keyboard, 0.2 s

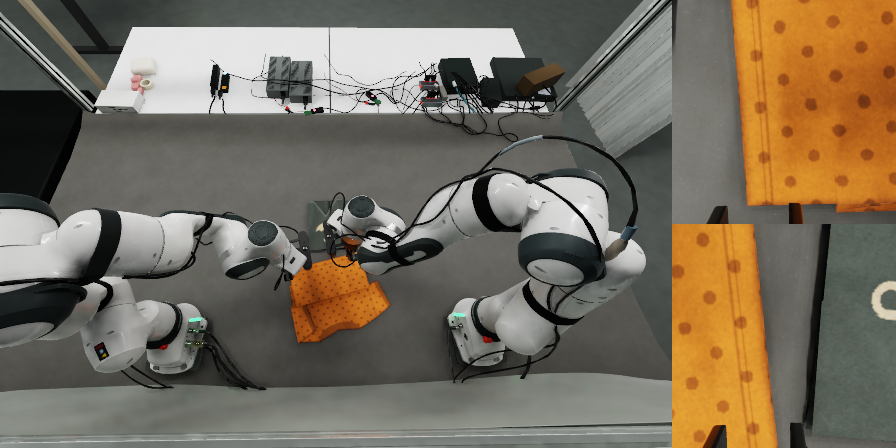R 62 988 314, -4 100 -3, -18 2 98, 34. L -149 973 245, 6 100 0, 21 -1 -98, 33. Camera 1060, 2 92 39, 100 -2 0

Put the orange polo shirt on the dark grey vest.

R> a1 x1 L> d1 f1 w1
